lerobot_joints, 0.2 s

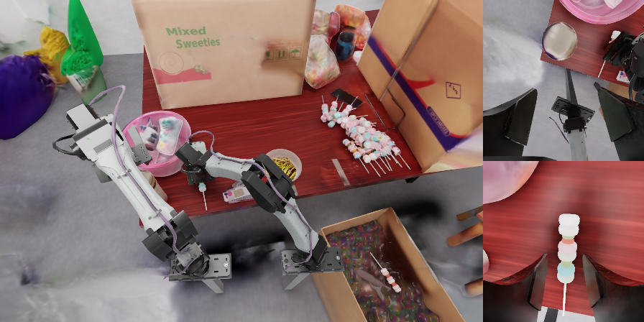R joints 52 128 96 -29 13 36, 335 200 699, 47 23 -85, 24 -96 -13, 50. L joints 39 85 109 -87 7 10, 225 353 985, 44 20 -88, 45 -89 2, 87. Camera -174 36 1618, 54 -1 -84, -5 -100 -3
{"right_j1.pos": 51.5, "right_j2.pos": 127.7, "right_j3.pos": 95.8, "right_j4.pos": -29.2, "right_j5.pos": 13.2, "right_j6.pos": 36.2, "right_grip.pos": 58, "left_j1.pos": 38.7, "left_j2.pos": 84.9, "left_j3.pos": 109.4, "left_j4.pos": -86.6, "left_j5.pos": 6.5, "left_j6.pos": 9.6, "left_grip.pos": 100}

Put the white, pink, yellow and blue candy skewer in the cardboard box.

{"right_j1.pos": 51.2, "right_j2.pos": 130.2, "right_j3.pos": 96.9, "right_j4.pos": -28.5, "right_j5.pos": 13.8, "right_j6.pos": 36.7, "right_grip.pos": 51, "left_j1.pos": 38.7, "left_j2.pos": 84.9, "left_j3.pos": 109.4, "left_j4.pos": -86.6, "left_j5.pos": 6.5, "left_j6.pos": 9.6, "left_grip.pos": 100}
